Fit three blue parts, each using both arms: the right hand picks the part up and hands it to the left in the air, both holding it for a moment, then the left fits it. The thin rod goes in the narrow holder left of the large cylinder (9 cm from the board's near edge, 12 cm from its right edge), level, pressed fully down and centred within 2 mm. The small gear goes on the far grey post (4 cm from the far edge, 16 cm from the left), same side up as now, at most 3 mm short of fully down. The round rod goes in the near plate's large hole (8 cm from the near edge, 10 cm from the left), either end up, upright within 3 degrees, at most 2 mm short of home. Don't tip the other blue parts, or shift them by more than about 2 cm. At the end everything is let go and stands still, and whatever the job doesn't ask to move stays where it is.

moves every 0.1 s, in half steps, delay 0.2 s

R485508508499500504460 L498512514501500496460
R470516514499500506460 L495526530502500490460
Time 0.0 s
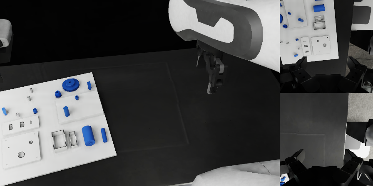C548 R538645388499600498514498401085e554557273 L412642372502600501518501402085e431557255

R444530524498500512460 L492546549502500484460
R422542530496500516465 L492566566502500476475
R409554537493498517480 L494580576500500472491
R431546530492500511491 L499566561497502477500
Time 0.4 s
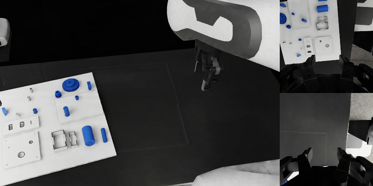C548 R534645390495600500515500401043e554556275 L411644377506600505519504402044e429556259

R430546532492500511500 L500564565497502477500
R426544535492502513500 L501560573497502477500
R415544539494502515500 L500562581500502474500
R430536532494502513500 L498552566499502480500
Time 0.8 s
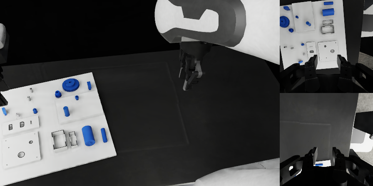C548 R524652394489599498516500401034e554553283 L410653385516599506519503402043e425552271

R428540533494500513500 L493558570499502480500
R423542537494500513500 L495562574501502478500
R413546539494500515500 L495568582502502474500
R428538531494498513500 L494558566501502480500
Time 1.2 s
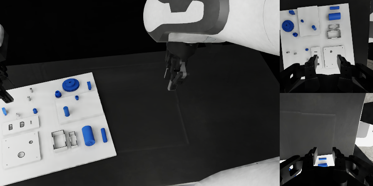C548 R515656398483598497515500401034e553551292 L409660393526596507520502402043e422550285

R428542535494498513500 L491562569501502482500
R425544537494496515500 L492564576501502480500
R417548542495496517500 L493568584504502476500
R432540534494496513500 L492558568501502482500
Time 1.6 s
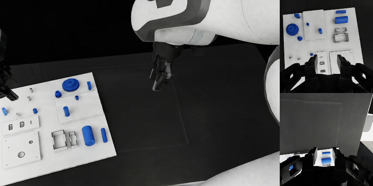C548 R505661402477597496515499401034e551550302 L408668402536593509520501402043e420551299

R428544535494498513500 L489564569501502482500
R423546539494498513500 L493566574501502480500
R413548541496498516500 L494568580502502474500
R430542534496498514500 L492556564501502480500
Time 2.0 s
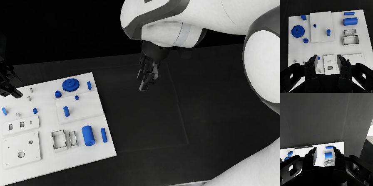C548 R496666407470595494516499401034e547550311 L407675411544589511520502402043e419554313

R428546535496496514500 L488562567501502480500
R423548539496496516500 L487564571501502478500
R414550543497498518500 L488568579504502472500
R430542536498498512500 L490556565503502478500
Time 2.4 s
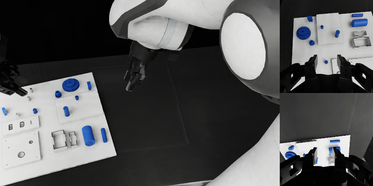C548 R486671411464593493516498401034e543551321 L406683420551585512520501402043e417559327

R428546535498498512500 L489562569503502478500
R422548536496498514500 L493564572504502476500
R413550541497498518500 L496566580504502472500
R430542536498498514500 L496554566504502476500
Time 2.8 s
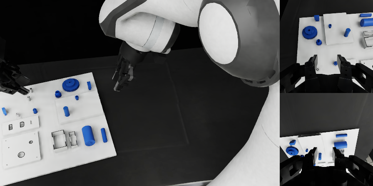C548 R476675415459591492517499401034e538554329 L404690428559580513520500402043e413567338

R427548537498498514500 L495548556503500480500
R423550539498498514500 L499540548505500483500
R412552543497498518500 L501532545505500483500
R430544536498498514500 L503522535504502486500
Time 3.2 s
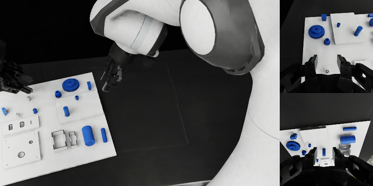C548 R467680419453588490518499402034e534557338 L402698435565575513521499402043e410575346

R427546537498498514500 L502516527504502488500
R423548541498498516500 L503510519504500490500
R414550543497500518500 L504506513503500492500
R430542536498500514500 L504504511503500492500
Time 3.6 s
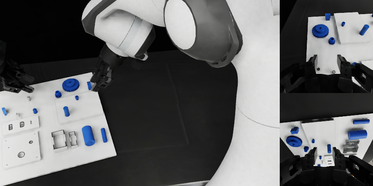C548 R457685424448584489519498402034e530562346 L402700438567573513520499402043e408579350

R427548539498500514500 L507504509503500492500
R423548541500500516500 L505506509503500494500
R414550545499500520500 L501508506
R431542538500500516500 L499506504
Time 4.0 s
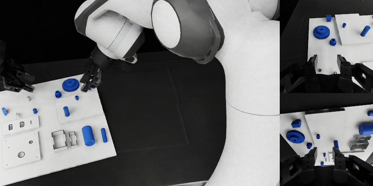C548 R448690428443581488519498402034e526568353 L403700439569571514520499402043e407580350

R433544538498500516500
R438542537498500514500
R438538535498500516500 L502496500
R441534531498500514500 L502496498
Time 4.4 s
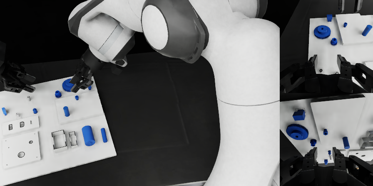C548 R439695432438578487520499402034e522575359 L403701440569571514520500402043e407581351

R449530529498500514500 L501496496
R460524522498500512500 L501498496
R467520519498500512500 L501498496
R471516516498500510500 L501498496
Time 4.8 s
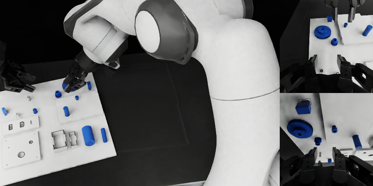C548 R432699435435575486520499402034e520581363 L403701440569571514520500402043e407581351

R472516514498500510500 L501498496
R472514514498500510500 L501498496
R472516514498500510500 L501498496
R472516512498500510500 L501498496
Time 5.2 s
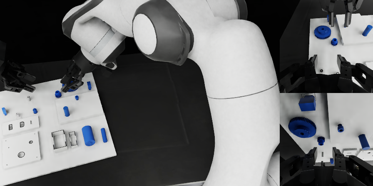C548 R429700437434574486520499402034e519583365 L403701440569571514520500402043e407581351

R478516511498500510500 L501498496
R483514507499500508500 L501498496
R487510506499500508500 L501498496
R489508504499500508500 L501498496
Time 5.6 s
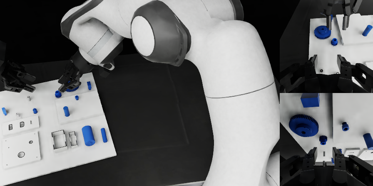C548 R427701438433573486520500402034e518585367 L403701440569571514520500402043e407581351

R489506504499500508500 L501498496
R490506502499500506500 L501498496
R491508503 L501498496
R493506503
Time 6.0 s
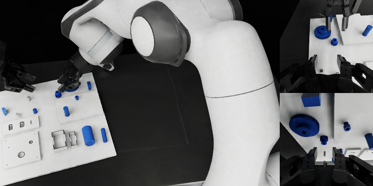C548 R427701438432572486520500402034e518586367 L403701440569571514520500402043e407581351

R496504501
hold
hold
R500496498
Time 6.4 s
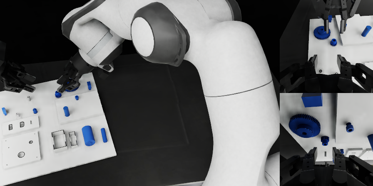C548 R426703439431571486520500402034e518588368 L403700439570570514520500402043e407580351

R500496498
R502498498
R503498496
R503498496
R503498496
R503498496
R499502496
R496508497
R490514496
R488518496
R484524496
R484526498
R484526502
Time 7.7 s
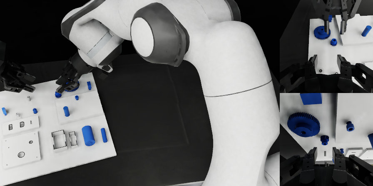C548 R425703438431571485520499402034e518588368 L403700440569571514520500402043e407580350

R481526505
R483522507
R484520510
R486518510
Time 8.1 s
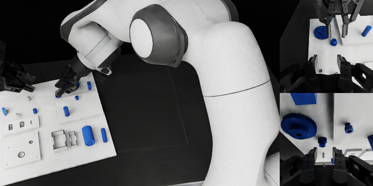C548 R424705436431570484521498402034e518589369 L403700440569571514520500402043e407580350

R488514510
R490512511
R490512511
R490512511
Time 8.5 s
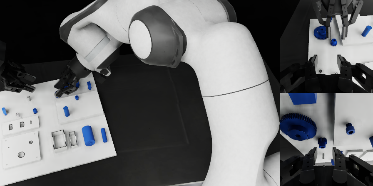C548 R423706436431570484521498402034e517590369 L403700440569571514520500402043e407580350

R491512507
R493510505
R497506504
hold
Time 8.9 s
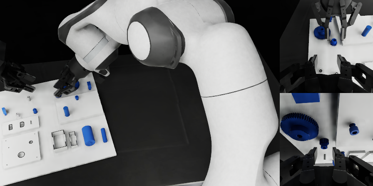C548 R422707437431571486520500402034e516591370 L403700440569571514520500402043e407580350

R504498503
R506496501
R506496501
R504498499
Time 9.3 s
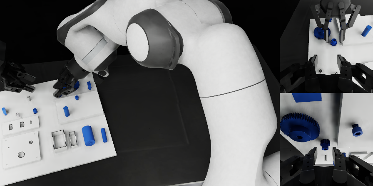C548 R422708438431571486520500402034e516592370 L403700440569571514520500402043e407580350

R505496497
R503496496
R503496496
R503496496
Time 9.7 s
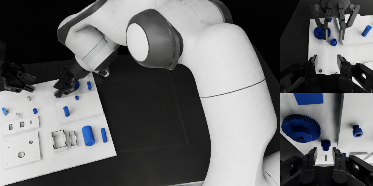C548 R422708438431571486519500402034e516592370 L403700440569571514520500402043e407580350

R503496496500498500466
R503496496500498500466
R503496496500498500468
R503496496498498500483
R503496496498498500486
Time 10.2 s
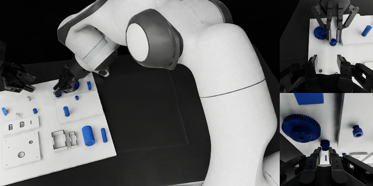C548 R422708438431571486520500402014e516592370 L403700440569571514520500402043e407580350

R503498496498500500486
R502490498500500500486
R500482498
R490466498
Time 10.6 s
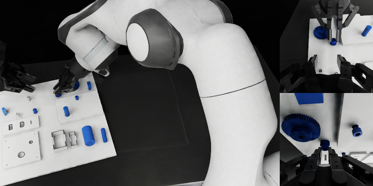C548 R422707438431571486520500402014e516591370 L403700439569571514520500402043e407580351

R482452501
R465454503
R455464505
R450480506
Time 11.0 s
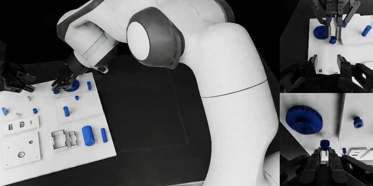C548 R420701439430570486521501402014e516590369 L403700439569571514520500402043e407580351

R456494509497500493490
R464502513497500493490
R476510514499500494490
R479516517
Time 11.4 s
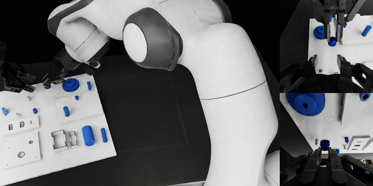C548 R414696438429569486520501402014e514589367 L403700439569571514520500402043e407580351

R481520515
R479520517497500493490
R475518516497500493490
R473516516
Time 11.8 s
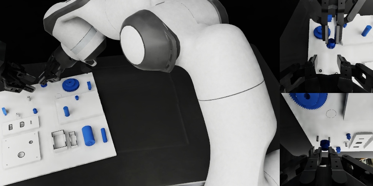C548 R412695439429569486520501402014e513590367 L403700439569571514520500402043e407580351

R477518515
R484520514
R490522513
R494522511
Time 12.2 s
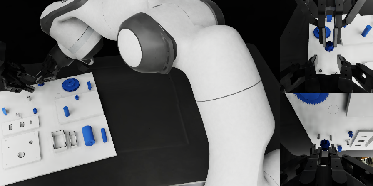C548 R409694439429569486521501402014e512591367 L403700439569571514520500402043e407580351

R494520511
R494520511
R493518509
R493514507
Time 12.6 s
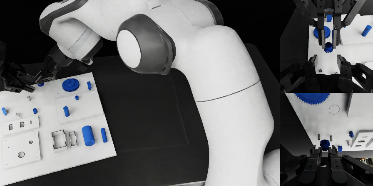C548 R409696440431570485521500402014e511592367 L403700439569571514520500402043e407580351

R495508503
hold
R500496500
R502494498
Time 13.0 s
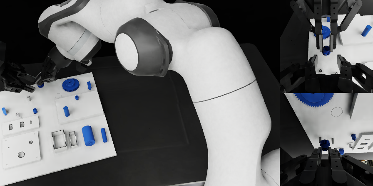C548 R408698441431571485520499402014e510594368 L403700439569571514520500402043e407580351

R502494498
R503496496
R503496496
R503496496
R503496496
R503496496
R503496496
R503496496 L504502503
R503496496 L506504503
R505498497 L511508506
R505500497 L515512506
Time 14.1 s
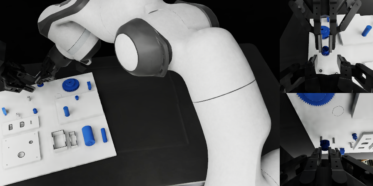C548 R408697441431571485520500402014e510595368 L403700440569571514520500402043e407580351

R505502495 L517514509
R505502495 L513512508
R505502497 L513510510
L513510510
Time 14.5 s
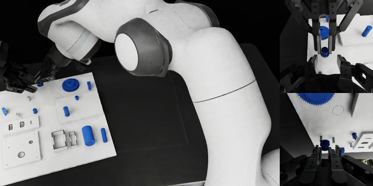C548 R408697441431571485520499402014e510594368 L405702440569571513519499402043e407581351

L511506510
L511506510
L508504511
L506502511
